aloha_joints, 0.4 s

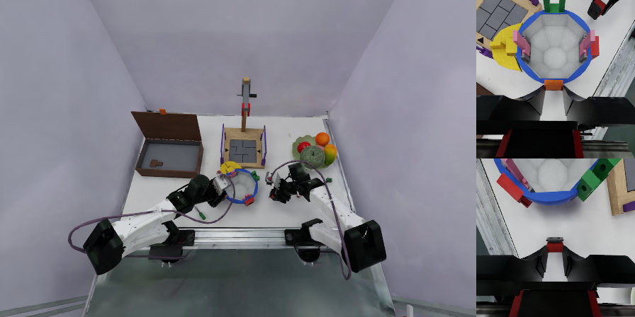R joints 19 62 32 -34 -33 -46, 183 -167 75, 16 63 -76, 96 -29 -4, 33. L joints -47 56 24 -5 11 9, 178 83 97, 40 -70 -58, -87 -50 0, 40. Camera -132 25 973, 50 -2 -87, -1 -100 2
[-0.816, 0.969, 0.426, -0.095, 0.186, 0.155, 0.43, 0.326, 1.082, 0.564, -0.593, -0.584, -0.796, 0.36]

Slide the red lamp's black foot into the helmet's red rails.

[-0.816, 0.969, 0.426, -0.095, 0.186, 0.155, 0.00, 0.648, 0.970, 0.533, -0.465, -0.120, -0.120, 0.00]
